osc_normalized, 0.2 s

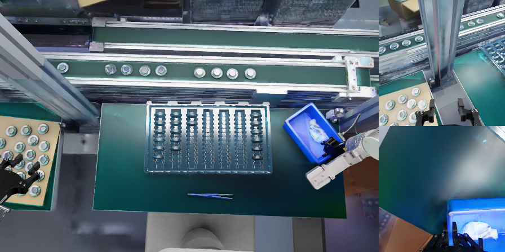R 321 -332 51, -1 8 -100, 80 60 4, 6. L 256 438 196, 76 -29 -59, -36 -93 0, 39. Camera 183 53 961, 23 1 -97, 3 -100 0

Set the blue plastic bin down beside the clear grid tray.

[-0.027, 0.006, 0.181, 0.000, 0.000, 0.000, 1.00, 0.075, -0.240, -0.119, -0.054, -0.086, -0.061, 0.15]
